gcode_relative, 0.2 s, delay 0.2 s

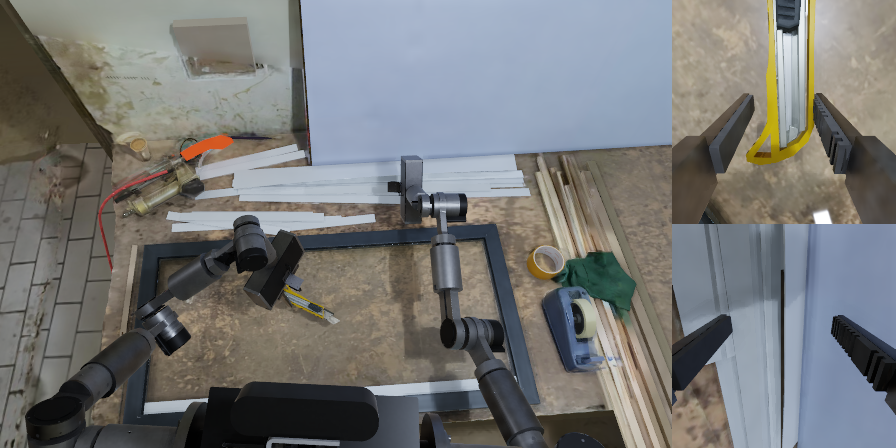R 731 -186 74, 68 5 -73, 72 7 69, 68. L 373 88 85, -11 -23 -97, -92 40 1, 38. Camera -10 -31 1221, 46 2 -89, 5 -100 0

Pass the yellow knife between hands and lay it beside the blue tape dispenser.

T1 G91 G1 X0.0 Y0.0 Z0.0 A0.0 B0.0 C0.0 S68.0
T2 G91 G1 X0.4 Y0.4 Z0.0 A-0.1 B0.0 C0.2 S0.0
